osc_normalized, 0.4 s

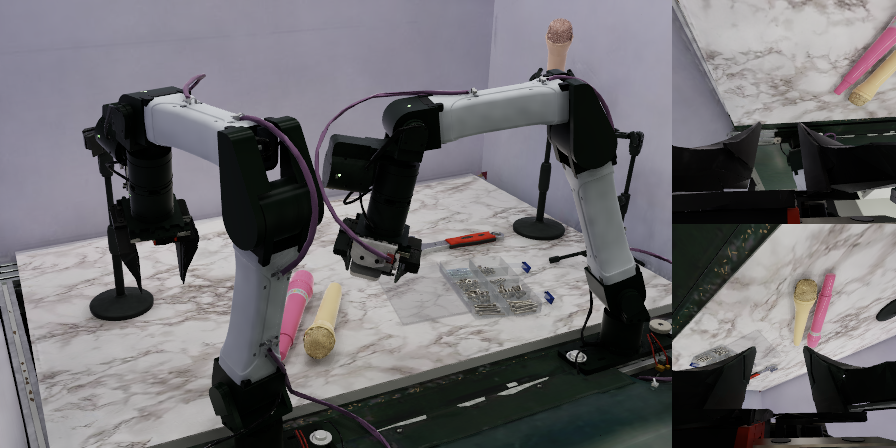R 154 62 146, 10 16 -98, 54 82 19, 70. L 224 367 174, 29 -2 -96, -8 -100 0, 55. Camera -772 567 671, 83 -40 -39, -43 -90 0

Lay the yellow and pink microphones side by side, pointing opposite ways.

[0.003, 0.002, 0.002, -0.007, 0.002, 0.001, -0.61, 0.000, 0.000, 0.000, 0.000, 0.000, 0.000, -0.28]
